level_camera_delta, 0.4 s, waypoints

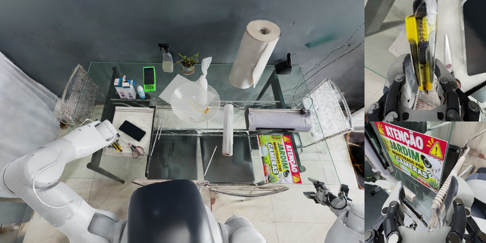R 641 973 123, -14 77 62, -3 62 -78, 70. L -384 966 351, -16 97 18, 74 0 68, 34. Camera 1069, 0 90 45, 100 0 0

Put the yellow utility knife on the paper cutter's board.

R500500500500500500499 L501538496499500500466
